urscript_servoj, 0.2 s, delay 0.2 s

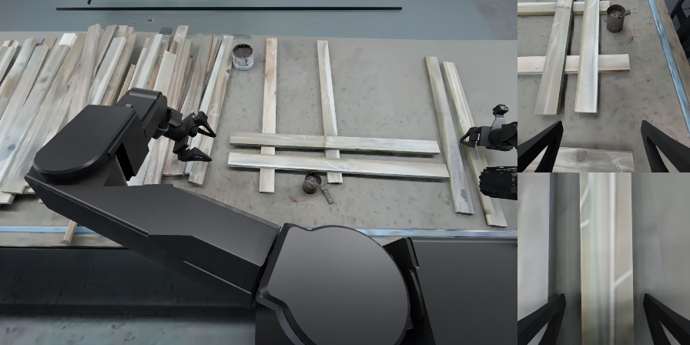R joints -39 56 57 -67 -76 -14 43, 496 -484 23, 43 -5 -90, -13 -99 -1, 76. L joints 83 -67 -104 67 -5 -69 55, 379 427 160, -3 -71 -70, -100 5 -1, 80. Camera -3 277 752, 45 1 -89, 1 -100 -1
servoj([-0.6856, 0.9713, 0.9980, -1.1741, -1.3207, -0.2389, 0.7538]) # right
rq_move(60) # right
servoj([1.4401, -1.1727, -1.8102, 1.1695, -0.0954, -1.2052, 0.9661]) # left
rq_move(52) # left

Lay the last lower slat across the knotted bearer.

servoj([-0.6847, 0.9675, 1.0009, -1.1554, -1.3168, -0.2138, 0.7500]) # right
rq_move(162) # right
rq_move(47) # left
